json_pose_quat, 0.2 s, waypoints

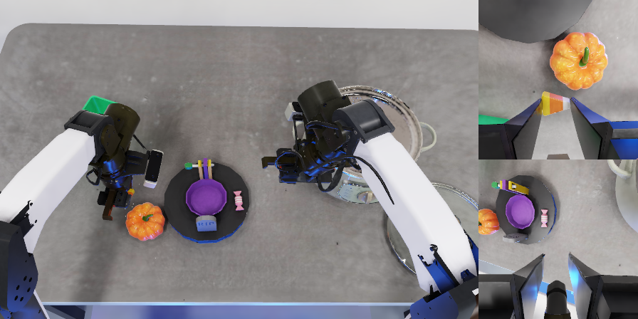R 310 -119 200, 11 32 -94, 13 -94 -30, 27. L 330 204 88, 0 0 -100, -99 12 0, 33. Camera -39 -15 904, 48 -2 -88, -1 -100 1
{"right": {"position": [0.310, -0.119, 0.200], "rotation": [0.157, -0.984, -0.054, -0.064], "gripper": 0.027}, "left": {"position": [0.330, 0.204, 0.088], "rotation": [0.002, 0.662, -0.749, 0.002], "gripper": 0.033}}

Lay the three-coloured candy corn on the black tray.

{"left": {"position": [0.330, 0.183, 0.089], "rotation": [0.001, 0.683, -0.731, 0.001], "gripper": 0.000}}
